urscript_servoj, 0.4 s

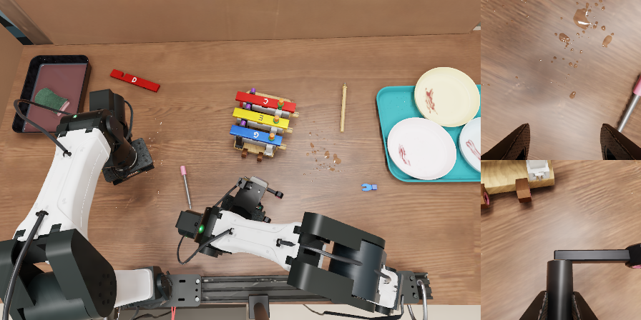R joints 71 121 75 -57 44 105, 218 20 50, 60 -37 -70, -49 -87 4, 17. L joints 9 91 67 -64 -4 -17, 275 301 119, 0 6 -100, 43 -90 -5, 47. Camera 63 38 795, 33 2 -95, -2 -100 -3
servoj([1.2446, 2.1091, 1.3127, -0.9951, 0.7636, 1.8258]) # right
rq_move(210) # right
servoj([0.1515, 1.5963, 1.1645, -1.1247, -0.0667, -0.2977]) # left
rq_move(128) # left

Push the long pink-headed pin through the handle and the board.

servoj([1.2556, 2.0300, 1.2666, -0.9872, 0.7592, 1.8402]) # right
rq_move(255) # right
servoj([0.0178, 1.8302, 1.3764, -1.2175, 0.0070, -0.3354]) # left
